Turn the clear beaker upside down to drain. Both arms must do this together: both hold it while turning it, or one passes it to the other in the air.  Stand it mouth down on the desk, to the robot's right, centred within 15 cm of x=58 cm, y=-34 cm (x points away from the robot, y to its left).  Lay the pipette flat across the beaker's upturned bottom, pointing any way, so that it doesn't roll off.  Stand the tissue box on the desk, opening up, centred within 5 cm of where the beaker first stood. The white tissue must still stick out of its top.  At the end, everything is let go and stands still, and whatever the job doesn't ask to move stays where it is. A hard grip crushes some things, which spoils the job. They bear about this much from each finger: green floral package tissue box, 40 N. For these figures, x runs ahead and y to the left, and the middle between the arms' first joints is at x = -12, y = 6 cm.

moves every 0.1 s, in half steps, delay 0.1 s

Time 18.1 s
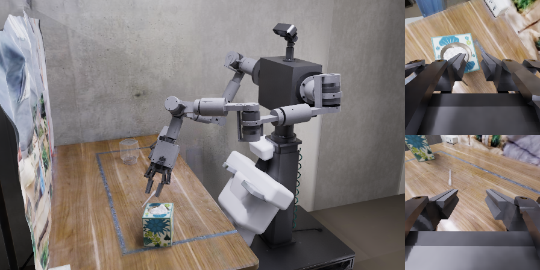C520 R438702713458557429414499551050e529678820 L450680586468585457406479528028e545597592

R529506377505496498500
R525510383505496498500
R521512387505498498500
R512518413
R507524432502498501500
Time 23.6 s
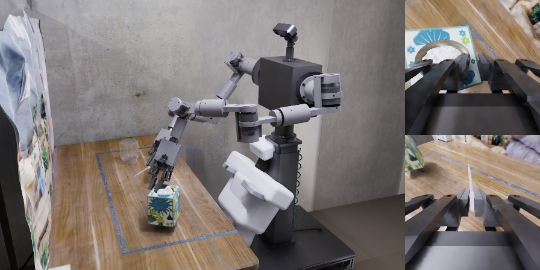C520 R432698698453561436419500559008e517672809 L450685608461585465414480547016e544599596

R468446608502514501500 L523498619500550500500e505478487
R464444606500514500500 L523498619500550500500
R464442608500514500500 L525498619500550500500
R465446609500514500500 L524498617500548500500
R466448607500514500500 L524498617500548500500
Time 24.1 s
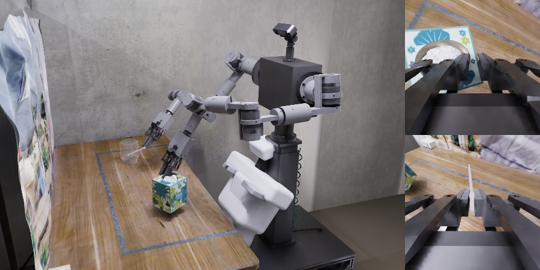C520 R425685723446562442427500568008e513672821 L456685637450585484441480578016e545596593

R465464611500514500500 L523498619502550501500
R465480615502514501500 L525498621502550501500e491486518
R467494618502516501500 L525500619500548500500e488484528
R466504619500516500500e506498583 L525498619500548500500
R470508613500514500500e509496582 L525498621500548500500
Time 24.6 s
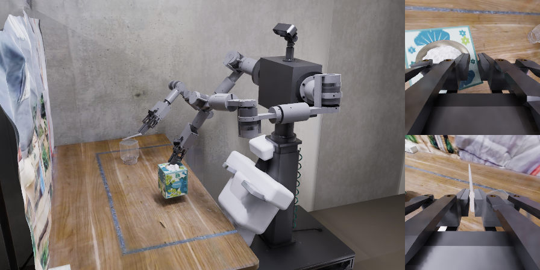C520 R415677757438562451438499578008e510671838 L464684673449585511489480597016e543595598

R473510605500512500500 L527498622500548500500
R479506575500508500500 L527498620503548499500
R486504546500506500500 L527500620503548499500
R494502521 L525506613503540499500e488504557
R500500506 L525510602501532498500e489504562
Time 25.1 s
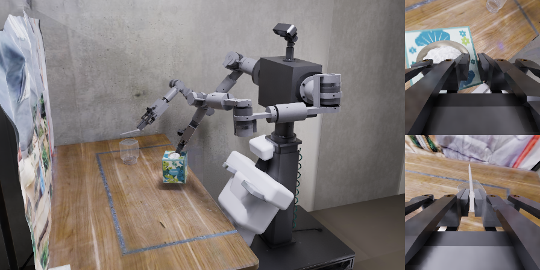C520 R409678777434562457445500583008e513670852 L469683702458585532531480593015e540597608

L520516586500522500500
L516522574502512501500
L513528558
L512530543
L508526526
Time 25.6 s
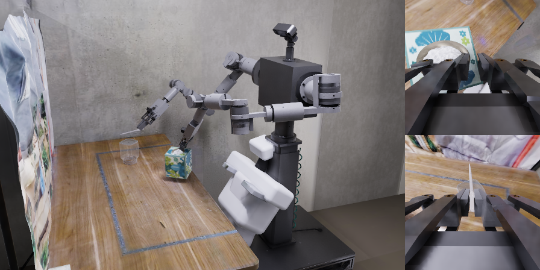C520 R409678777434562457445500583008e513670852 L475689725465585540547479586015e538601623

L504520514
L502514507
L501508503
hold
hold
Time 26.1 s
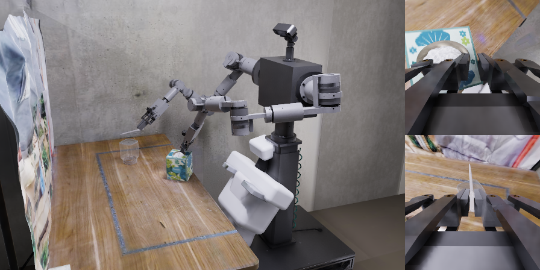C520 R409678777434562457445500583007e513670852 L475693728465585540547479586015e538603626

hold
hold
R495506496 L500500500500500500514
R492510493 L499500502500500500505
R486520486 L499500502500500500508
R479530482 L502500501
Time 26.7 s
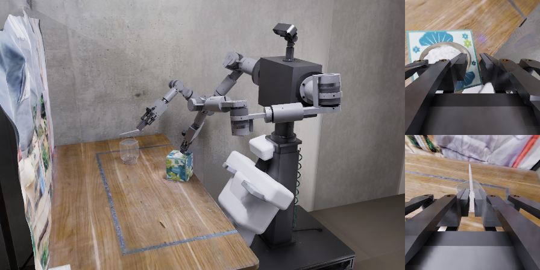C520 R408679777434561457445500584007e513671851 L475693728465585540547479586023e538603626

R477532481
R477532481
R482528485 L501496498
R489522490 L503490499
R494518494 L506480496
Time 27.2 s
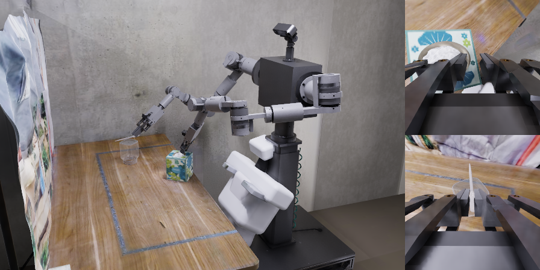C520 R402687773434561457445500584007e513672848 L476693728465585540547479586024e538602626

R497514497 L507474492
R498510499 L511460487
R498506499 L514450484
R498504499500500500514 L516436478
R501502498500500500509 L519428475
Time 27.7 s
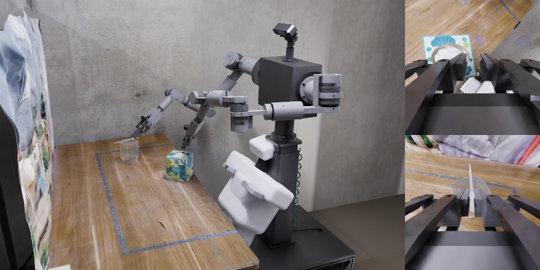C520 R401690772434561457445500584008e514672847 L479683725465585540547479586024e538596621

R501500498500500500520 L517432476e504444472
R500500500502500501514 L516438478e504446476
R500500500502500501511 L510456484
L505472491
R501496503 L504488495
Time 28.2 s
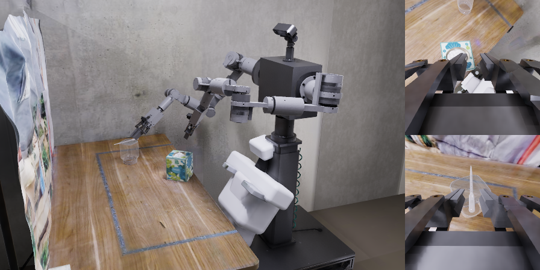C520 R401690772434561457445499584028e514672847 L483668720464584540547479586024e539585614

R505490504
R511478506
R514468509
R519452513
R526440518
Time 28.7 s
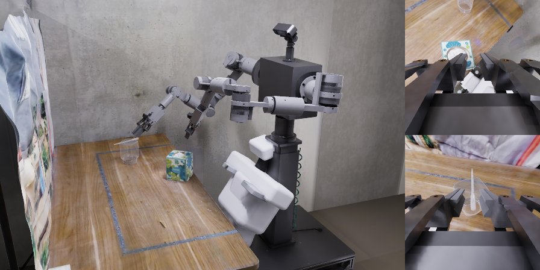C520 R404685773434562457445499583028e513671848 L483667720465585540547479586024e539584613

R529436521
R529434521
R522450516
R513468511
R507486505
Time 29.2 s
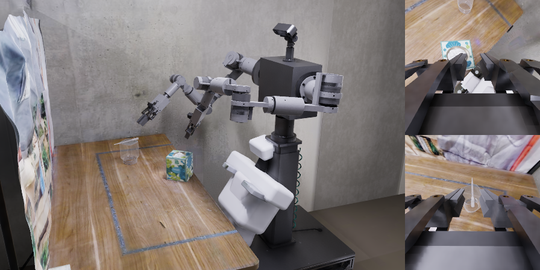C520 R411671777434562457445499583028e509668851 L483667720465585540547479586024e539584613

R502496501
hold
hold
hold
hold
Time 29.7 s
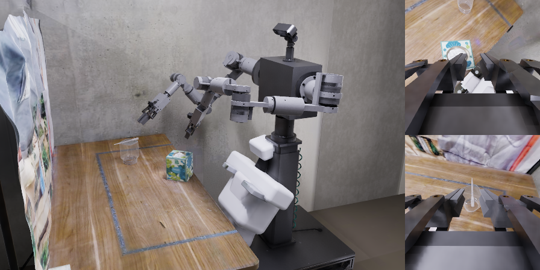C520 R411669778434562457445499583028e508668851 L483667720465585540547479586024e539584613

hold
hold
hold
hold
hold
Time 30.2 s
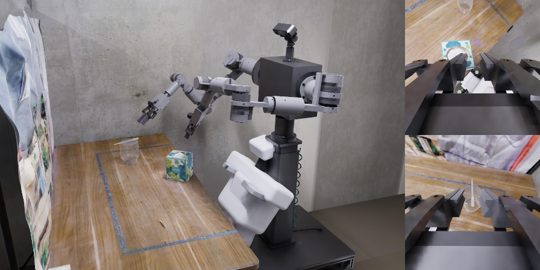C520 R411669778434562457445499583028e508668851 L483667720465585540547479586024e539584613

hold
hold
hold
hold
hold
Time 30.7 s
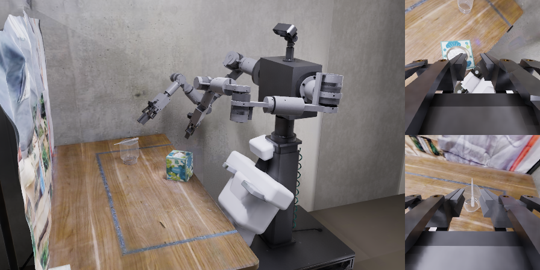C520 R411669778434562457445499583028e508668851 L483667720465585540547479586024e539584613

done
